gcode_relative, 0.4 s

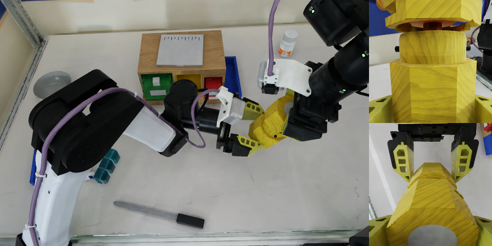R 229 -163 220, 16 27 -95, 96 -27 8, 64. L 246 -133 129, -28 -96 1, -96 28 -8, 64. Camera -41 14 619, 54 4 -84, -1 -100 -5

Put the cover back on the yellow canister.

T1 G91 G1 X-0.6 Y-0.4 Z0.3 A0.0 B0.0 C0.0 S22.9
T2 G91 G1 X0.0 Y0.0 Z0.0 A0.0 B0.0 C0.0 S23.4
